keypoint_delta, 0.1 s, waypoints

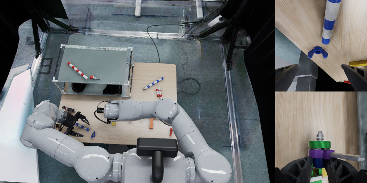R -185 1247 382, -26 92 29, 7 -28 96, 21. L -321 1238 261, 64 72 -27, 38 1 93, 70. Camera 1304, 0 92 38, 100 0 0

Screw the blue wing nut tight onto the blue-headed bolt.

R500500501501496511499504485 L498506496504497502499498495
